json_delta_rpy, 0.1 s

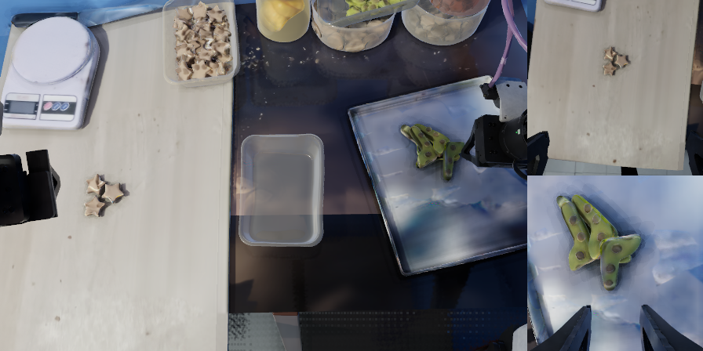R 323 -307 85, 28 25 -93, -10 -95 -29, 32. L 273 290 320, 45 -2 -89, -3 -100 1, 90. Camera -1 8 860, 41 1 -91, -14 -99 -8

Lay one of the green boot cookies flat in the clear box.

{"right": {"grip": 0.34}}
